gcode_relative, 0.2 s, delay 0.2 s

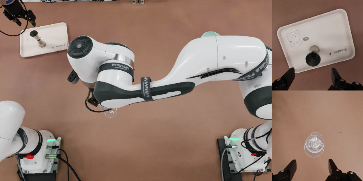R 172 164 284, -1 0 -100, 91 -42 0, 70. L 624 627 199, -1 0 -100, -6 -100 0, 77. Camera -101 17 1040, 36 1 -93, -1 -100 -1

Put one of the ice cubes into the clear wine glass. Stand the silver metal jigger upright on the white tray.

M2
